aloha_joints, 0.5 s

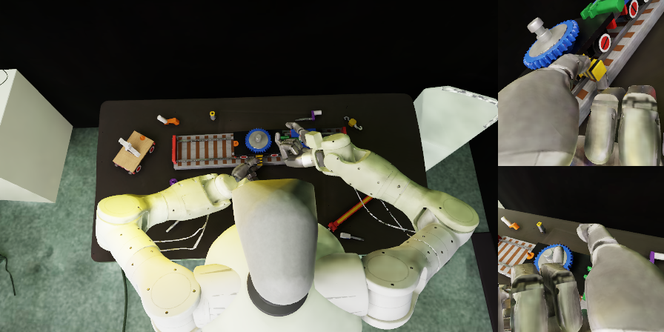R joints 55 -51 22 105 96 -38 3, 490 -73 196, 88 46 -11, 44 -70 57, 32, tips -33 -75 200, -29 -113 199, -15 -76 99, 4 -80 92, 22 -87 79. L joints 70 -40 -20 95 59 -19 7, 436 6 54, 63 -77 1, -18 -16 -97, 17, tips -32 91 192, -31 116 191, -12 79 97, 5 80 91, 24 86 80. Camera 3 52 1301, 32 -1 -95, -7 -100 -1
[1.221, -0.692, -0.345, 1.651, 1.028, -0.324, 0.114, 0.18, -0.032, 0.091, 0.192, -0.031, 0.116, 0.191, -0.012, 0.079, 0.097, 0.005, 0.080, 0.091, 0.024, 0.086, 0.080, 0.958, -0.897, 0.388, 1.835, 1.674, -0.669, 0.047, 0.34, -0.033, -0.075, 0.200, -0.029, -0.113, 0.199, -0.015, -0.076, 0.099, 0.004, -0.080, 0.092, 0.022, -0.087, 0.079]

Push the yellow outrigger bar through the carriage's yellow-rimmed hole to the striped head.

[1.221, -0.705, -0.346, 1.677, 1.027, -0.330, 0.127, 0.28, -0.033, 0.087, 0.194, -0.031, 0.118, 0.193, -0.012, 0.079, 0.097, 0.005, 0.080, 0.091, 0.024, 0.086, 0.080, 0.958, -0.897, 0.388, 1.835, 1.674, -0.669, 0.047, 0.36, -0.033, -0.076, 0.200, -0.029, -0.113, 0.199, -0.015, -0.076, 0.100, 0.004, -0.080, 0.092, 0.022, -0.087, 0.079]
